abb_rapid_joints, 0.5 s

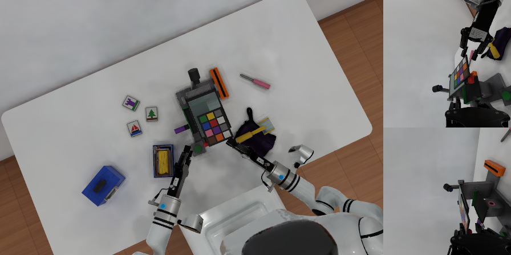R joints -17 112 -154 -60 27 -60 79, 276 -66 148, 86 50 0, 1 0 -100, 30. L joints 16 -101 131 87 22 28 41, 308 65 159, 69 -69 -22, -33 -3 -94, 31. Camera 275 76 1087, 10 -6 -99, -44 -90 1
T_ROB_R: MoveAbsJ [-17.2,112.1,-154.0,-60.3,27.1,-59.9,78.6], vmax, fine, tool0;
T_ROB_R: g_MoveTo 30.3;
T_ROB_L: MoveAbsJ [16.2,-101.2,130.9,86.6,21.8,27.9,40.8], vmax, fine, tool0;
T_ROB_L: g_MoveTo 30.9;

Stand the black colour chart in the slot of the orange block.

T_ROB_R: MoveAbsJ [-17.2,112.1,-154.1,-60.3,27.2,-59.9,78.6], vmax, fine, tool0;
T_ROB_R: g_MoveTo 30.5;
T_ROB_L: MoveAbsJ [11.7,-104.6,128.6,71.4,22.8,44.8,47.4], vmax, fine, tool0;
T_ROB_L: g_MoveTo 31.7;
